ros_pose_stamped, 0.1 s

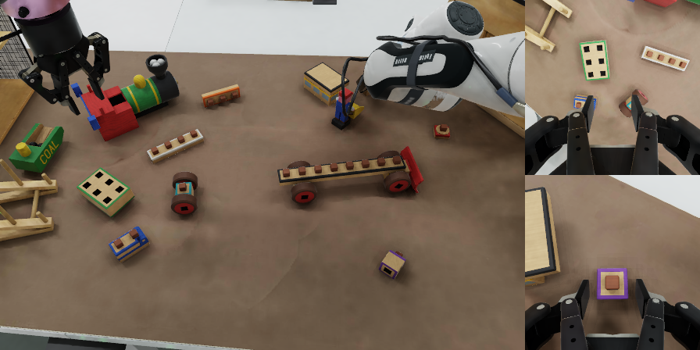R 812 -172 26, 47 29 -83, 51 -86 -1, 53. L 479 356 251, -1 1 -100, 80 -60 -1, 45. Camera -7 -2 703, 61 9 -79, 9 -100 -4
right_pose: {position: {x: 0.8118, y: -0.1722, z: 0.0265}, orientation: {x: -0.924, y: -0.251, z: -0.278, w: 0.080}}
right_gripper: {position: 0.0535}
left_pose: {position: {x: 0.4792, y: 0.3559, z: 0.2505}, orientation: {x: -0.895, y: -0.446, z: 0.001, w: 0.004}}
left_gripper: {position: 0.0454}

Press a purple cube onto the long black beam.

right_pose: {position: {x: 0.8177, y: -0.1683, z: 0.0233}, orientation: {x: -0.920, y: -0.251, z: -0.291, w: 0.081}}
right_gripper: {position: 0.0536}
left_pose: {position: {x: 0.4792, y: 0.3555, z: 0.2505}, orientation: {x: -0.895, y: -0.446, z: 0.002, w: 0.003}}
left_gripper: {position: 0.0453}
